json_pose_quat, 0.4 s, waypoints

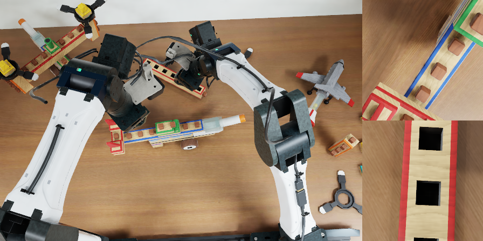R 502 6 76, 29 45 -85, 85 -52 1, 58. L 309 134 236, 18 -11 -98, -79 -61 -7, 55. Camera 30 27 893, 36 -1 -93, -5 -100 -1
{"right": {"position": [0.502, 0.006, 0.076], "rotation": [0.132, -0.837, -0.472, -0.245], "gripper": 0.058}, "left": {"position": [0.309, 0.134, 0.236], "rotation": [0.011, 0.892, -0.439, 0.104], "gripper": 0.055}}

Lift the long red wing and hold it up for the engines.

{"right": {"position": [0.498, 0.006, 0.033], "rotation": [0.122, -0.849, -0.463, -0.223], "gripper": 0.057}, "left": {"rotation": [0.012, 0.892, -0.440, 0.103]}}
